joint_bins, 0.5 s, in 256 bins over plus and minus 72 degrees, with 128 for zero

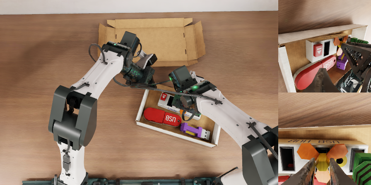R joints 27 94 59 -44 11 47, 298 -140 61, 23 -10 -97, -37 -93 1, 20. L joints -21 120 95 -59 43 -5, 349 -16 104, -20 -65 -73, -24 -69 68, 0. Camera 33 30 886, 35 1 -94, -1 -100 -1

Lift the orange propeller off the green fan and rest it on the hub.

127 127 129 127 127 128 81 128 128 128 128 128 128 2
